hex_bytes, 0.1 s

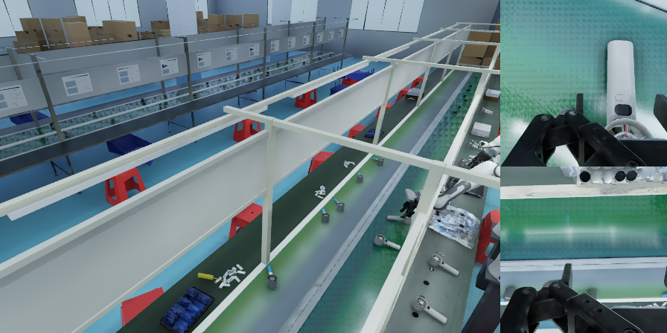R 1542 1057 1830, -36 89 27, -64 -2 -77, 88. L 1108 1378 1719, -45 88 13, 28 -1 96, 70. Camera 1449, 0 49 87, 100 0 0

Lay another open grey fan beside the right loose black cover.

800800800800800800000800800800800800800326
